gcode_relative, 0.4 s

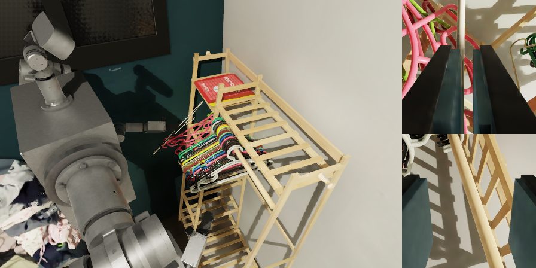R 264 -258 231, 82 51 25, -15 -23 96, 31. L 446 305 129, 92 -32 -22, -10 -73 67, 4. Camera 20 -580 955, 41 62 -67, 83 -55 0

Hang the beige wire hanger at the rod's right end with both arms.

T1 G91 G1 X0.0 Y0.0 Z0.0 A0.0 B0.0 C0.0 S30.2
T2 G91 G1 X-99.5 Y-57.3 Z49.3 A-20.8 B-3.3 C-4.0 S0.0
